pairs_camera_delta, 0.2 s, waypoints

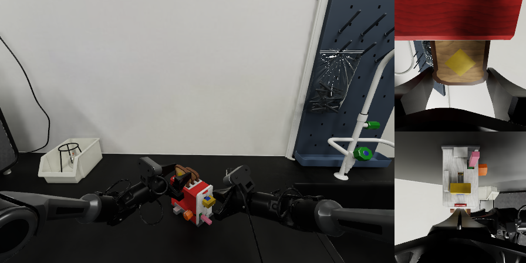R 60 190 563, -67 8 74, -70 28 -66, 0. L -55 130 615, 71 -34 62, -71 -28 65, 68. Camera 531, 0 -92 -39

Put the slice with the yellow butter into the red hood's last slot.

R: position x=+0 y=+0 z=+0 | L: position x=+0 y=+2 z=+2 rotation rx=-0.2 ry=-0.2 rz=-0.3 grip=-41
